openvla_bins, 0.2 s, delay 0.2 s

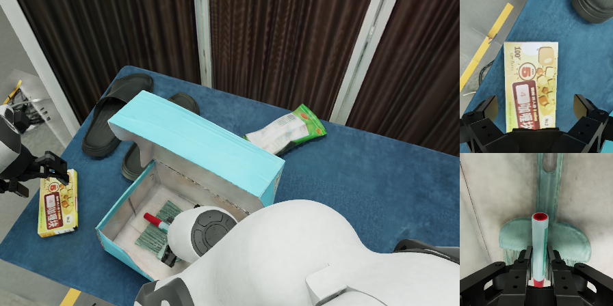R -106 171 865, -27 18 95, -51 80 -30, 15. L -393 72 887, 20 49 85, 95 -29 -6, 85. Camera 859, 0 -54 -84

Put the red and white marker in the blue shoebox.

128 128 127 128 129 129 98 128 128 128 128 128 128 255
